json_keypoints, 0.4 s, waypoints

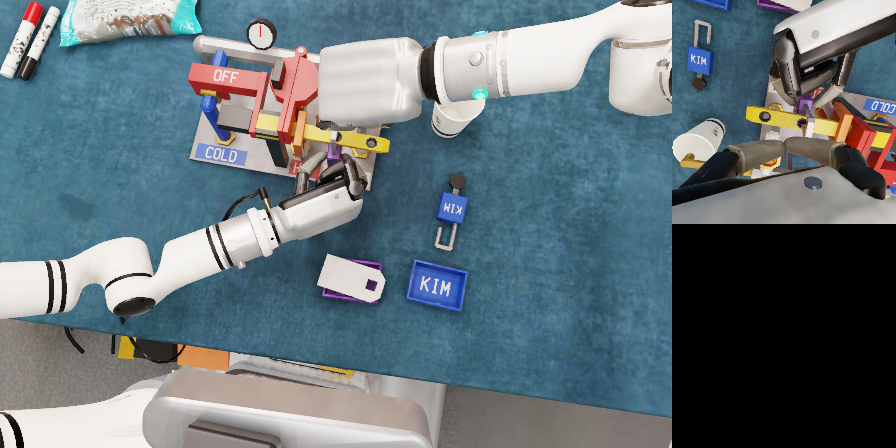R 372 -34 215, 0 0 -100, -16 99 0, 0, tips -4 84 121, -1 110 126, -9 86 77, -27 85 72, -46 91 69. L 365 -8 124, 96 4 -27, 4 -100 0, 17, tips -2 75 133, 0 117 140, 10 86 85, 28 87 81, 46 93 78. Camera 127 -52 755, 22 4 -97, 15 -99 -1
{"right": {"points": [372.4, -34.3, 335.1, 374.1, -44.0, 215.1, 370.9, -24.3, 215.1], "thumb": [-3.7, 84.0, 120.6], "index": [-1.1, 110.3, 126.1], "middle": [-8.9, 86.1, 77.0], "ring": [-26.8, 85.4, 72.1], "little": [-45.8, 90.5, 68.9]}, "left": {"points": [249.5, -12.7, 156.8, 365.5, -26.7, 123.8, 364.1, 10.0, 123.9], "thumb": [-1.9, 75.0, 132.7], "index": [0.0, 117.4, 139.7], "middle": [9.8, 86.1, 85.2], "ring": [27.7, 87.0, 80.6], "little": [46.3, 93.1, 77.9]}}

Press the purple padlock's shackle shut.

{"right": {"points": [372.6, -11.1, 312.9, 373.2, -20.6, 192.9, 370.1, -0.8, 193.0], "index": [-1.1, 110.2, 126.0]}, "left": {"points": [248.4, -13.2, 154.7, 364.5, -18.2, 123.1, 363.7, 1.8, 123.1], "thumb": [-1.9, 74.9, 132.8], "index": [0.0, 117.2, 139.7]}}
